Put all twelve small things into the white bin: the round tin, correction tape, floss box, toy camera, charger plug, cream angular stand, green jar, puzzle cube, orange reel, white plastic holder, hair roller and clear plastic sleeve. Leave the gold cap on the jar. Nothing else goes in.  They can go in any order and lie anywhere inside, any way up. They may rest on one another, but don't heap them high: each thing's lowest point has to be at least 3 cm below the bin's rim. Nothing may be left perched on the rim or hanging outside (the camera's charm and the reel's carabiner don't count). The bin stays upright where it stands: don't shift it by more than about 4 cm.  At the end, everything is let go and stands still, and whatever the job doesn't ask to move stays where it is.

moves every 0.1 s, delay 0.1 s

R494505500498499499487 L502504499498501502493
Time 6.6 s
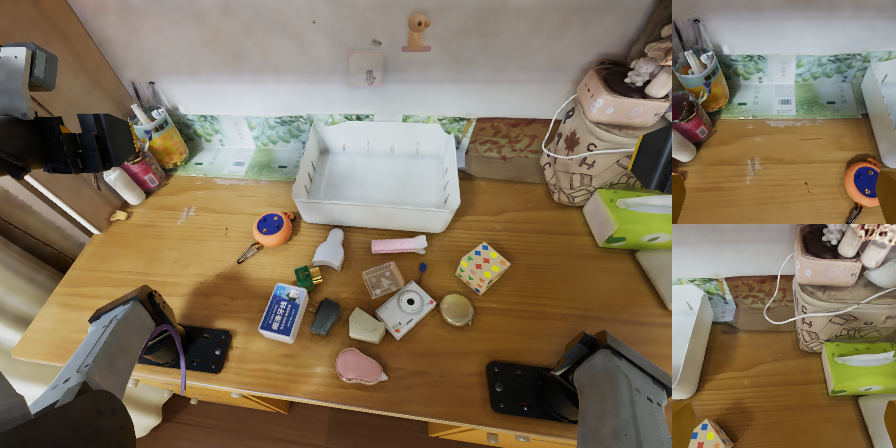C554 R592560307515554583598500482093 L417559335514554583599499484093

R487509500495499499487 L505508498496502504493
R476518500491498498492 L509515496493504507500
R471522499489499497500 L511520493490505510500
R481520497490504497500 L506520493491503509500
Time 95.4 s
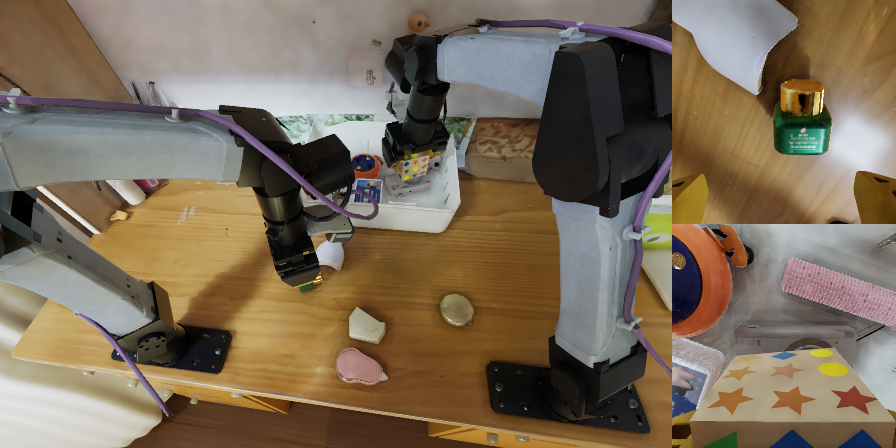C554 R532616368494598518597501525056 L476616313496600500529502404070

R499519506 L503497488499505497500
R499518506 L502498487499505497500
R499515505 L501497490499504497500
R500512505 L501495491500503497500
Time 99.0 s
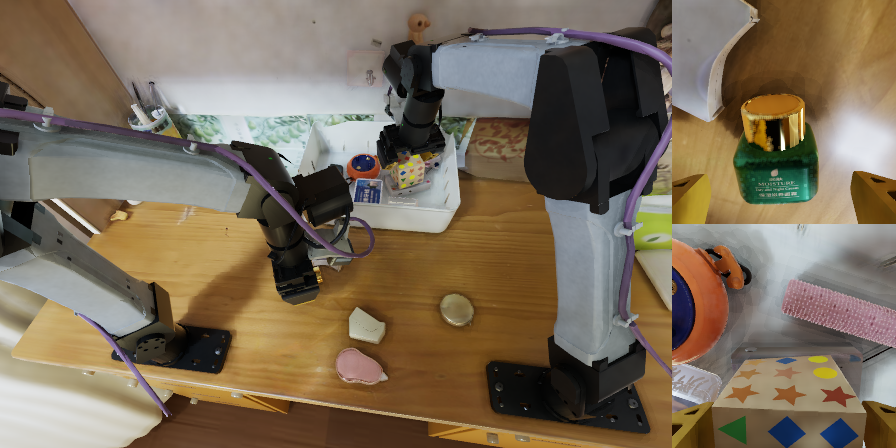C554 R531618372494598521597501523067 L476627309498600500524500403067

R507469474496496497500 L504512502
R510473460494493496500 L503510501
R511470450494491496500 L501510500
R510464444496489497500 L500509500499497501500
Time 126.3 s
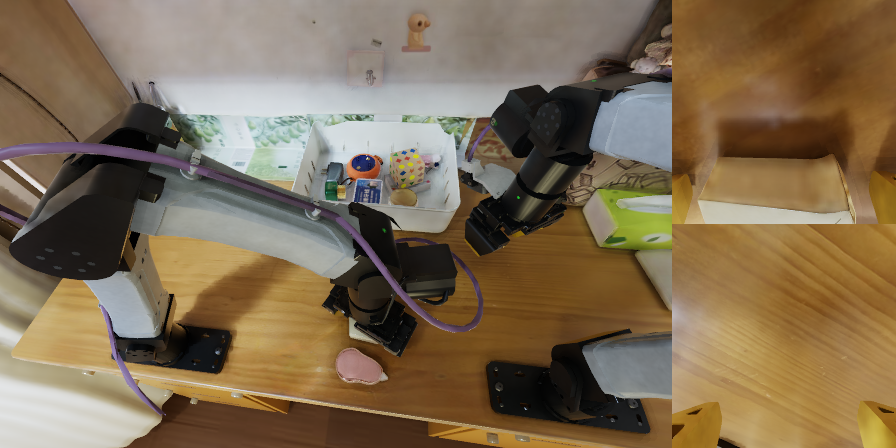C554 R559612314493600502590506542066 L505633289499600499581500442086

R498495501503498502500
R498495501503498502500
R498495500503498502510 L500499500500500500460
R498495500503498502510 L500499500500500500460
R498496501502499502506 L500499500500500500460
R498497501 L500499500500500500460
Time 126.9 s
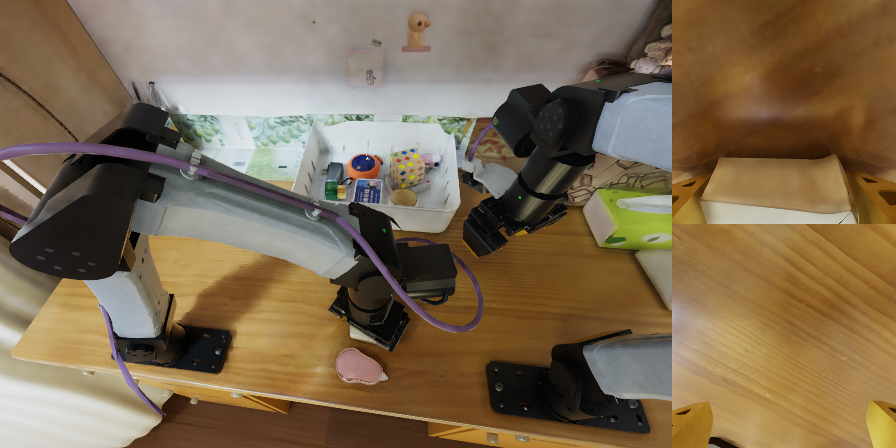C554 R559611314492600503590506543075 L505633289499600499581500442060

R498497501 L500499500500500500460
R498497501 L500499500500500500460
R498497501 L500492500
R498497501 L500484501
R498497501 L499471507500502500490
R499497501 L499457513500505499490
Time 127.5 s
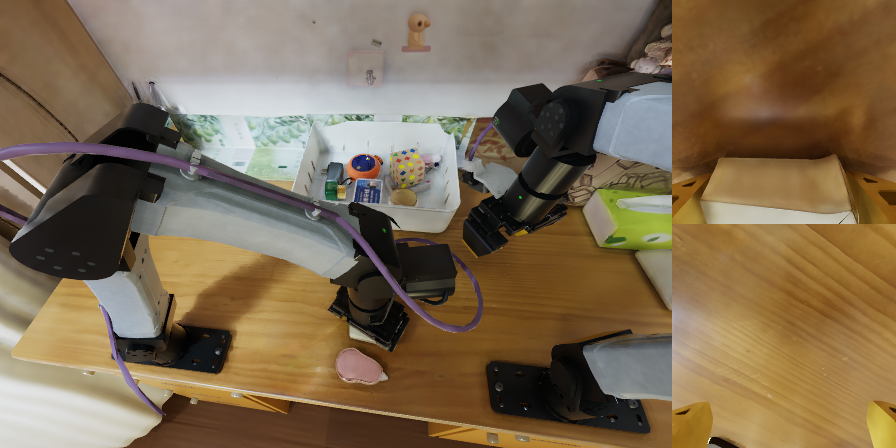C554 R559611314491600503590507543075 L504633289498600499581501442060

R499497501 L501459513501504498490
R499498501 L498461523501507498490
R499498501 L492467532501509500490
R499498501 L490467540501512501490
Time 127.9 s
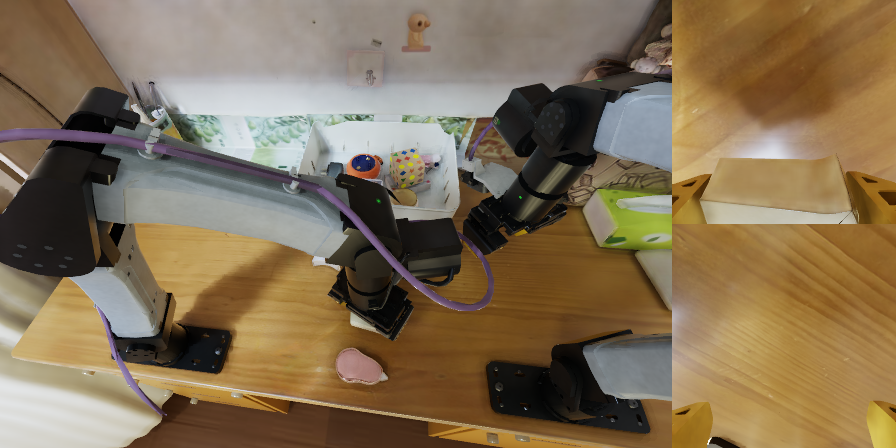C554 R558611314491600503590507543075 L505623292501600499577499437060

R500498501 L493472531501510500490
R500498501 L494470530502512499490
R500498501 L492469531502514499490
L492466539503516499490
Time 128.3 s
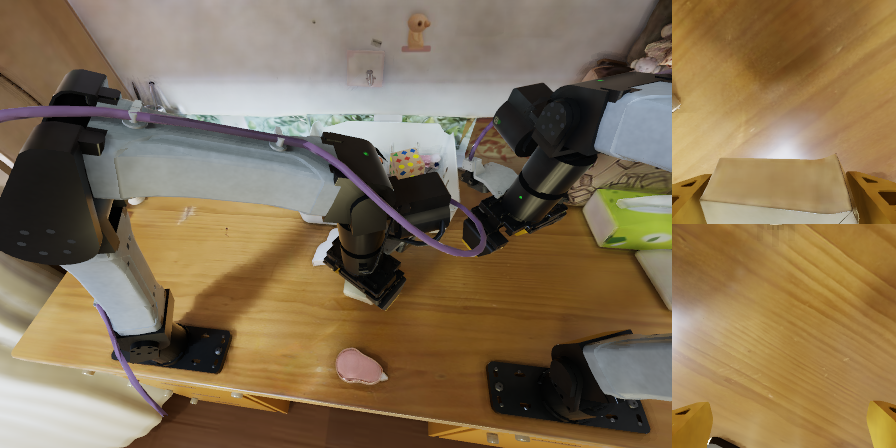C554 R558611314491599503590507543075 L504618301501600499571499429060

L493470534503512499490
L493470533503513499490
L491470533503515500490
L490467541503516499490
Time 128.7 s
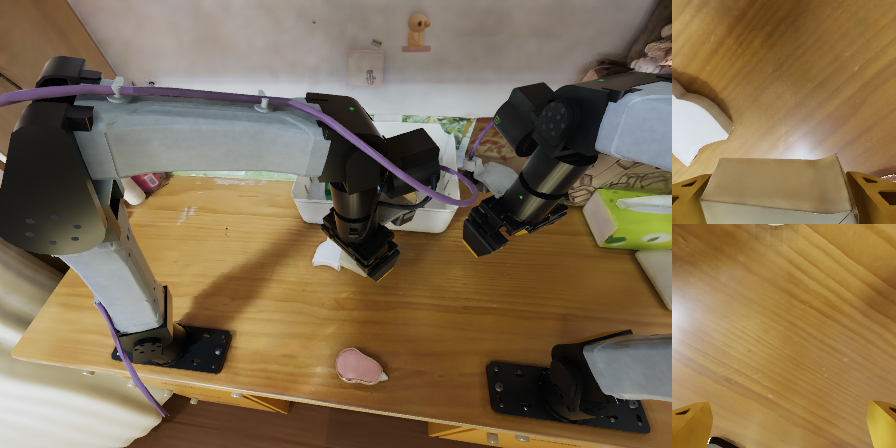C554 R558611314491599504590507543075 L503612310502600500563499422060

L491473534503512500490
L490478534503513500490
L490481535503515501490
L490480542503517501490
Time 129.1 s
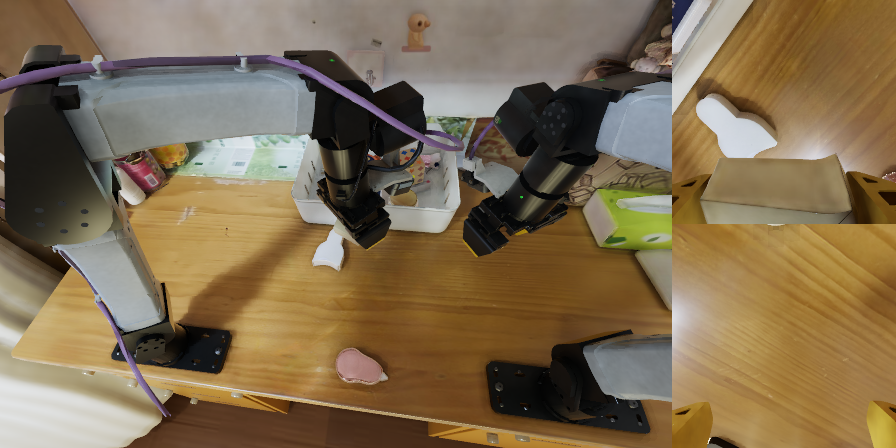C554 R558611314490599504590507543075 L502604321505600503551499414060

L492485536503512501490
R495499497501498500500 L491495535502514503490
R491498494501497500500 L490503536501516504490
R488499491501496500500 L491504545502518504490
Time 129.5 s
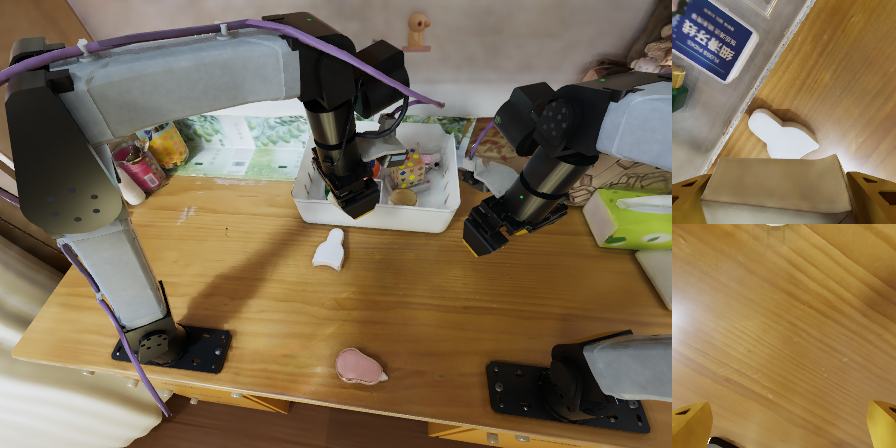C554 R558611314490599504590507543075 L500599331509599505542501409060

R481500485500495500500 L490503552503518502490
R476502479499494500500 L491502551503519502490
R473503474499494500500 L492502549503521502490
R471504471499494500500 L493510547503520501490
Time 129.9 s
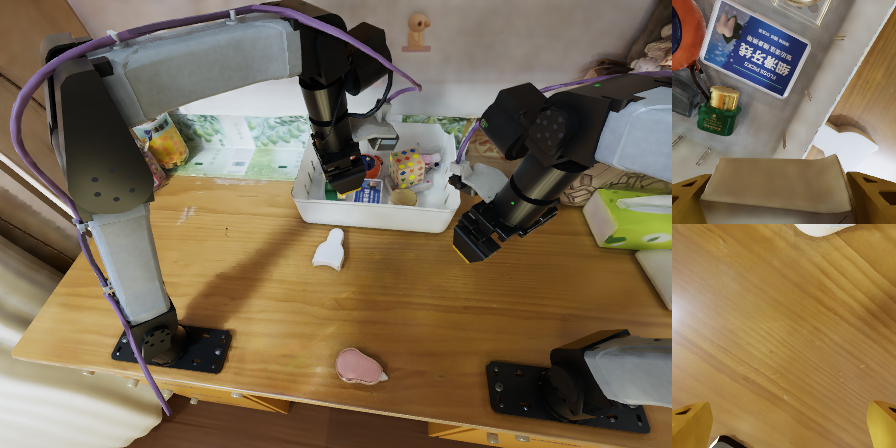C554 R553609312489599507586506551075 L498600345508599507527505404060

R470505469499494499500 L492518545503519502490
R469506469499494499500 L492523544502519501490
R480507477499498498500 L499517535502514500490
R480507479500499498500 L502516537504513498490
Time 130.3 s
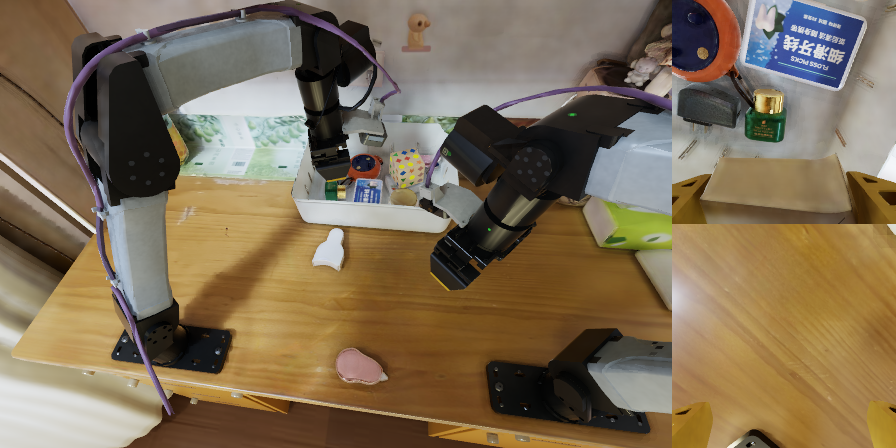C554 R540609302486599506577507563075 L494605358505600507508507401060

R477508478502498498500 L503516537504513496490
R470508473503494498500 L502520542504514496490
R480507482502498498500 L502517536503510496490
R481508485503499498500 L503517532503509497490
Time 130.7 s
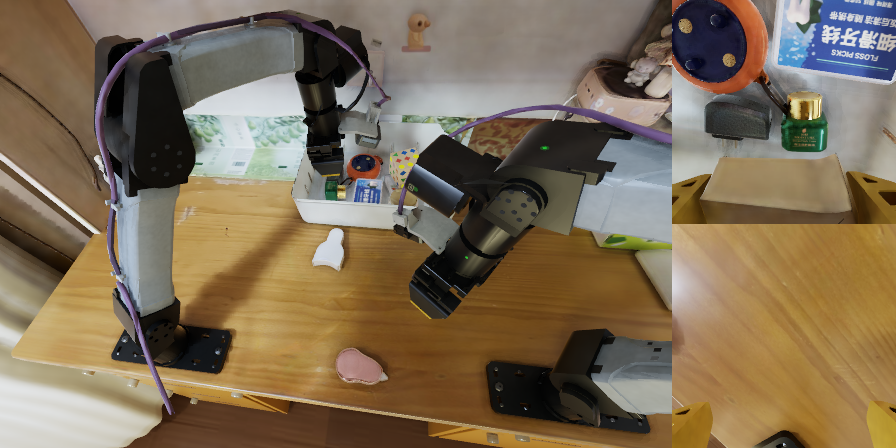C554 R531609294484599504571508570075 L492610367506599508496509400060

R478510484504499498500 L505516528503509496490
R470512478504495498500 L505518531503509496490
R478512485503498497500 L504516527502506496490
R478514488503499496500 L503517522502504496490
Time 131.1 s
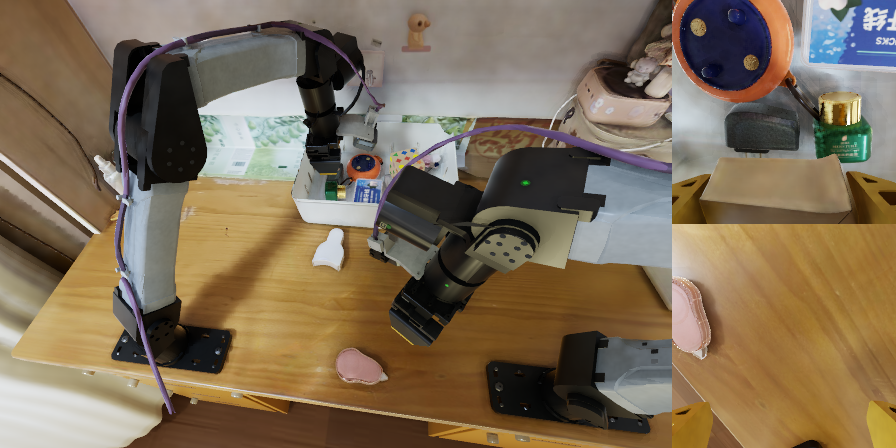C554 R523610287482598505564508576075 L492615373507599509487510401060

R475513486505498497500 L504517517502503496490
R468513480505495498500 L505520514501502496490
R465512481506495499500 L502523510
R466509486506497500500 L500524508
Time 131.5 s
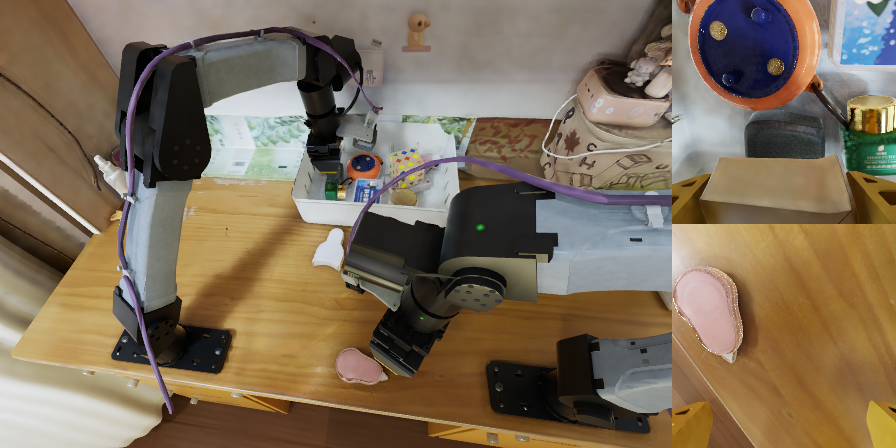C554 R516614280485599504558506581075 L493617376509599512483514402060

R468507490507498501500 L499522507
R476504495506500502500 L500519507
R480504497506500501500 L500516507
R482505498505500501500 L499514506
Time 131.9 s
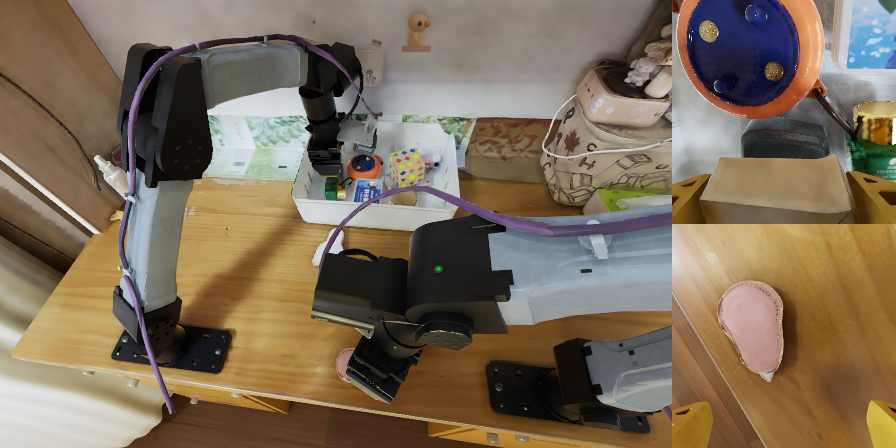C554 R508616275484599505553505585075 L493620376510599512483514402060

R482505497505500500500 L499514505
R484505498505500500500 L499514505
R485504498505500500500 L498514505
R488504500505501500500 L498514505
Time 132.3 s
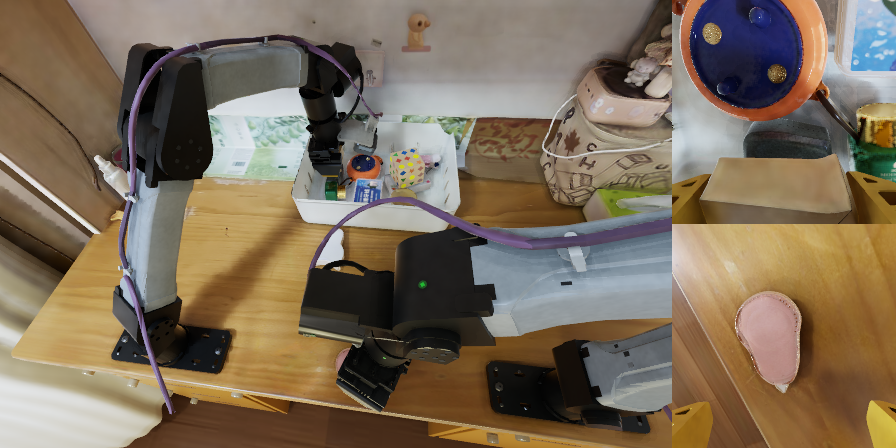C554 R505617273483598505550504586075 L493620377510599513483514403060

R489504500504501500500 L498514505
R488505500504501500500 L498514505
R487505499504500500500 L498514504
R488504499504500499500 L498514504
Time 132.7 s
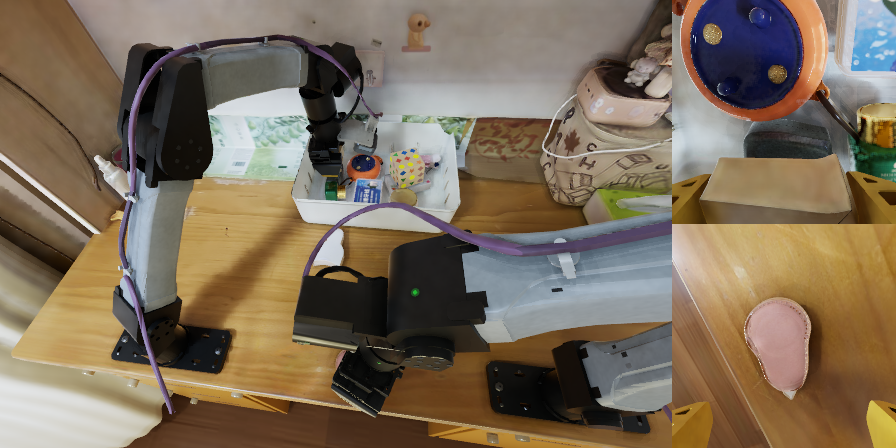C554 R503617272482598506549504587075 L494620377510599513483514402060

R491503501504501499500 L498512504
R493503502504502500500 L499509503
R495503502504502499500 L500507503
R495503502504502499500 L500507503
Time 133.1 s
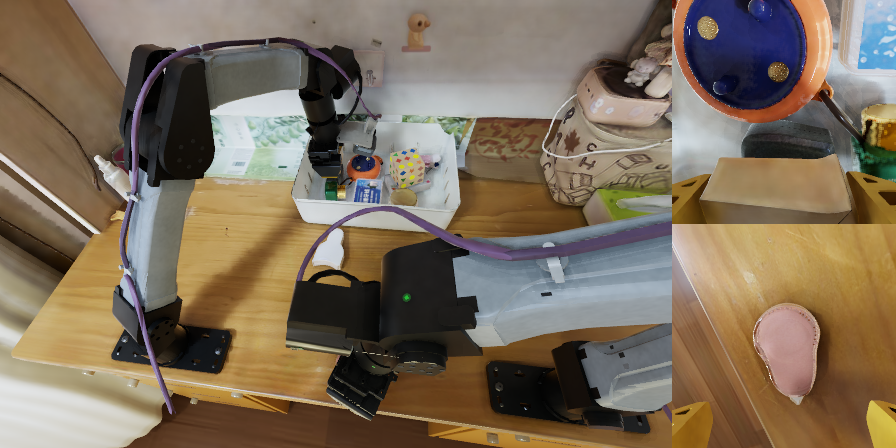C554 R502617271482598506549504587075 L493621377510599512483513402060

R495503502504502499500 L500507503
R495504503504502499500 L500507503
R495504503504502499500 L500507503
R495504503504501499500 L500506503
R495504503504501499500 L500503503
R496503503504501499500 L501500502
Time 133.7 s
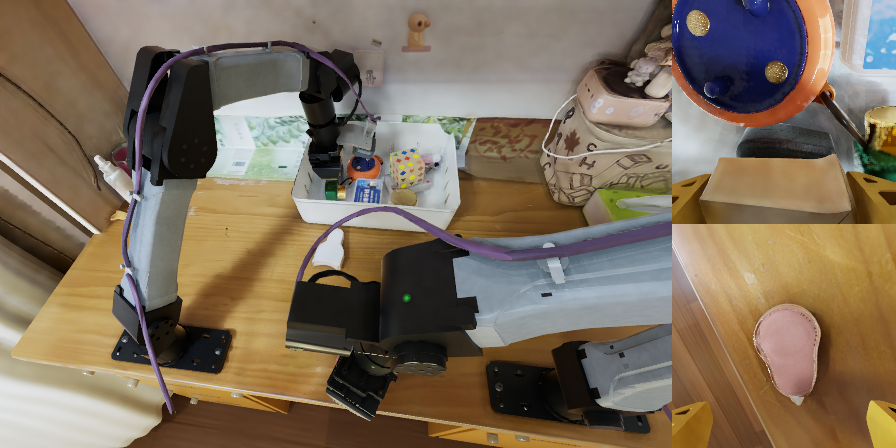C554 R501617271482598506549504587075 L493623377510599510484512402060

R496504503504501499500 L501500502
R496504503504501499500 L501500502
R496504503504501499500
R496504503504502499500
R496504503504501499500
R496503502504501499500
R496503501503501499500
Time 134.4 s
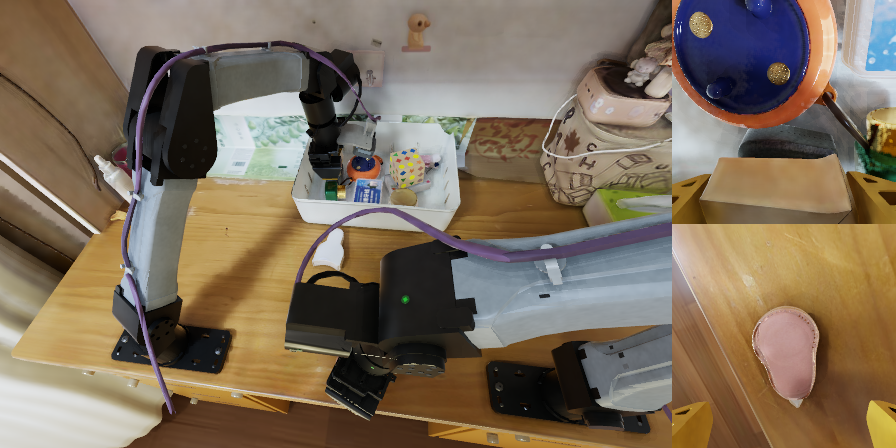C554 R501618272482598507549503587075 L493623378510599510484512402060

R497503501503501499500
R497503502503502499500
R497502502503502499500
R497502501
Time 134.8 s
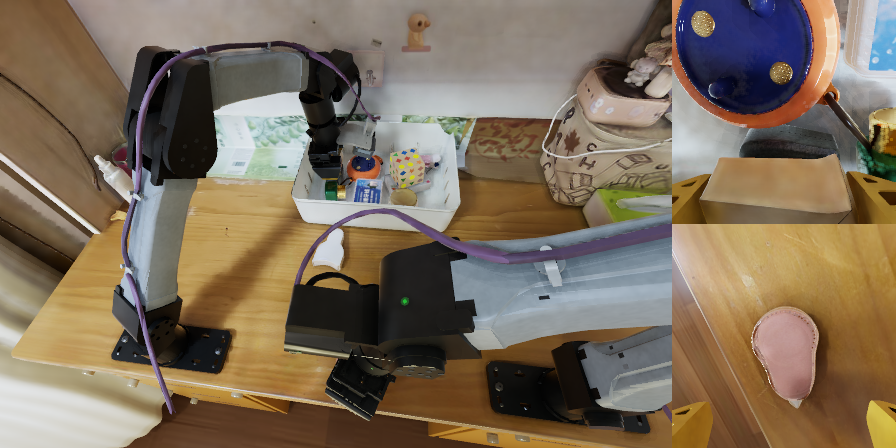C554 R501618272482598507549502587075 L493624378511599510484512402060

R497503501
R496502501
R497502502
R497502502
R495508502 L500499500500500500514
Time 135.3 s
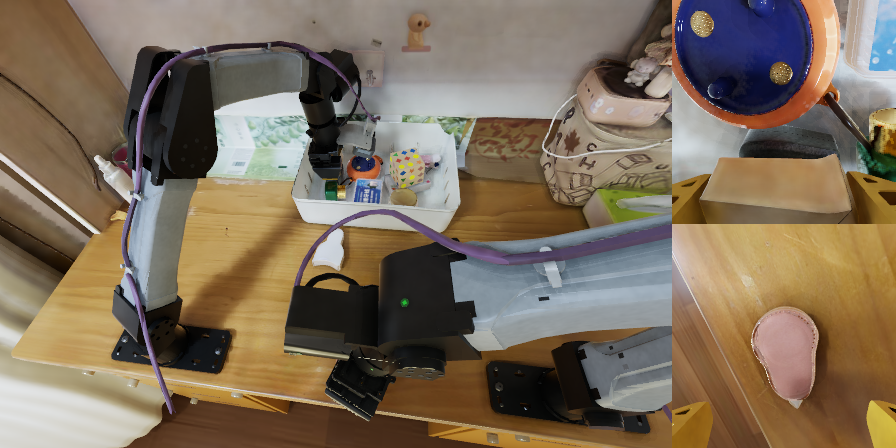C554 R501618271482598508549502587075 L493624378511599510484512402060

R494514502502500499500 L500499500501500500513
R492524503 L500499500500500500512
R493531504
R496535504 L499490500
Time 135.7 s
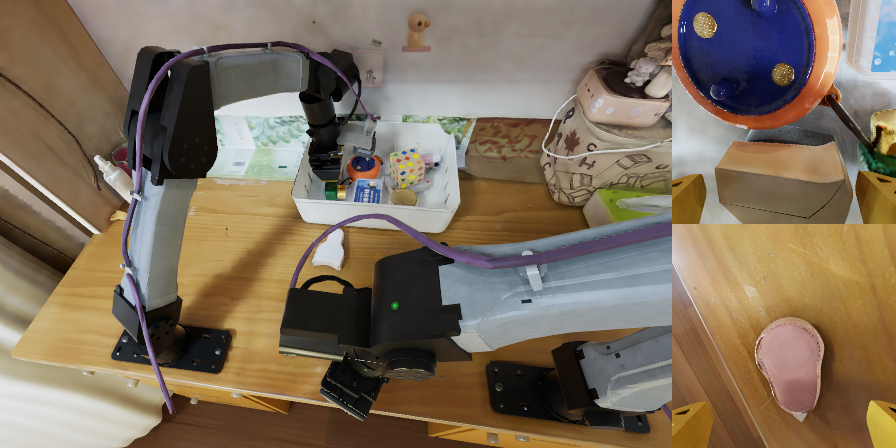C554 R499620272481598508549502587075 L493624378511599510484512402072

R498535504 L500482500
R497529504 L496468496501497500500
R496524504 L490460490500493500500
R497519504 L486463485498492501500
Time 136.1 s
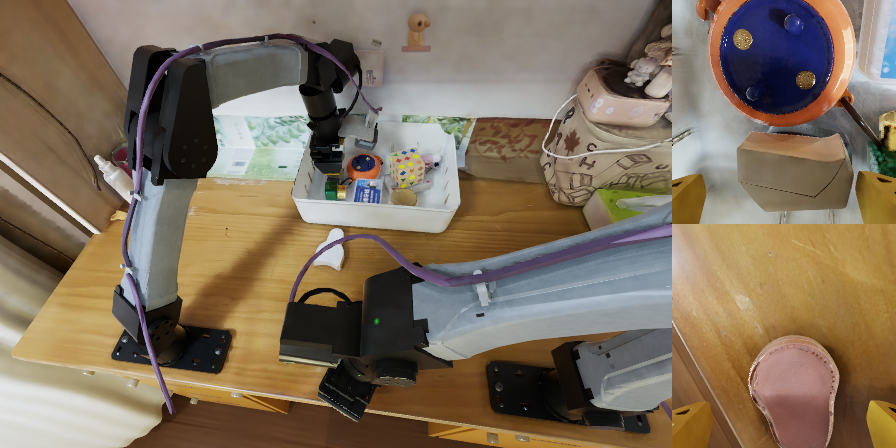C554 R497628272482598508549502587075 L494620380513598513485515402072

R500517504 L481454480500485500500
R502517504502499498500 L477445477502480498500
R505516504502499497500 L477450479503481498500
R506514503502499496500 L472458474502478498500
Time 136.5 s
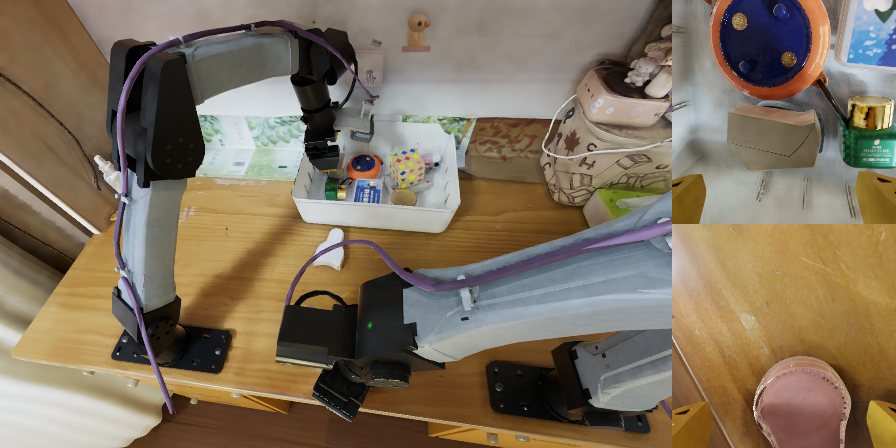C554 R495630272480598508548503588075 L491612376513598513495514401072

R507513503502500496500 L468469472501474499500
R507512503501500496500 L463478469501470499500
R507512503501500496500 L464477472503468497500
R507512503501500496500 L465478475505468496500
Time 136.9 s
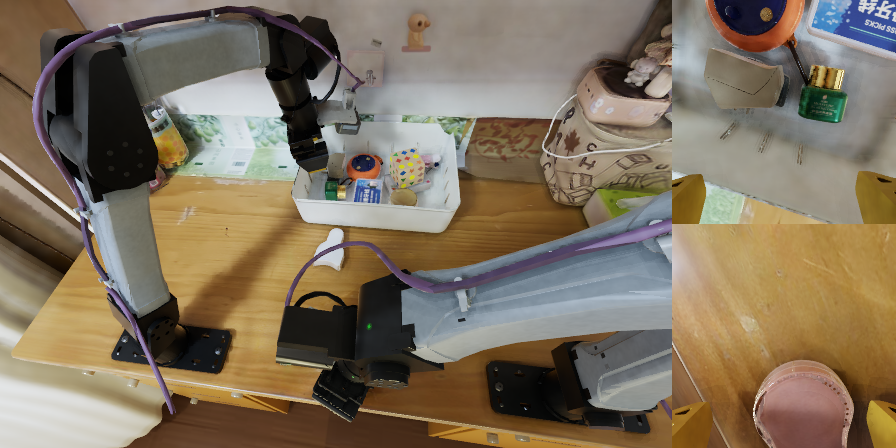C554 R495630272479598508548503588075 L483605367512598513516511402072

R507512503501500496500 L468481479507467494500
R507512503501500496500 L469485480507467494500
R507511503501500496500 L470488480507467494500
R508511503501500496500 L471488481508467493500
